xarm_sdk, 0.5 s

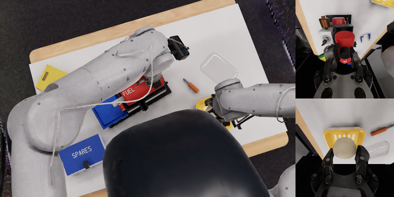R 257 -255 65, 1 -1 -100, 100 4 1, 70. L 400 -66 207, 0 0 -100, -97 -24 0, 30. Camera 140 21 1270, 19 -6 -98, -29 -96 0
right.set_servo_cartesian([257.4, -254.7, 65.5, 179.6, 0.4, 92.3])
right.set_gripper_position(491)
left.set_servo_cartesian([400.1, -66.0, 206.9, 179.8, 0.1, -75.9])
left.set_gripper_position(213)

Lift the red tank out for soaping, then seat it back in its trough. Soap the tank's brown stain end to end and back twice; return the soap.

right.set_servo_cartesian([257.2, -254.6, 65.5, 179.6, 0.4, 92.4])
right.set_gripper_position(202)
left.set_servo_cartesian([402.2, -66.1, 222.5, 180.0, 0.0, -75.7])
left.set_gripper_position(0)
